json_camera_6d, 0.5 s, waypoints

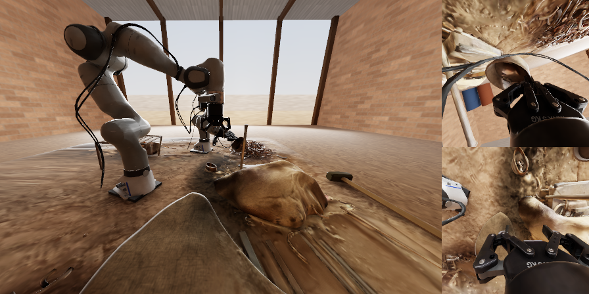R -27 -43 627, -1 96 27, 98 -5 19, 87. L 133 -59 962, 91 38 15, 11 -57 82, 9. Camera 426, 0 -96 -27
{"right": {"position": [-0.027, -0.043, 0.627], "rotation": [-0.192, -0.267, 0.944, 0.981, -0.046, 0.186], "gripper": 0.087}, "left": {"position": [0.133, -0.059, 0.962], "rotation": [-0.395, 0.730, 0.559, 0.107, -0.567, 0.817], "gripper": 0.009}}

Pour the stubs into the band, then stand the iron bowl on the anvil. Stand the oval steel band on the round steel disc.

{"right": {"position": [-0.027, -0.043, 0.627], "rotation": [-0.192, -0.267, 0.944, 0.981, -0.046, 0.186], "gripper": 0.087}, "left": {"position": [0.101, -0.054, 0.958], "rotation": [-0.350, 0.588, 0.729, 0.246, -0.694, 0.677], "gripper": 0.000}}
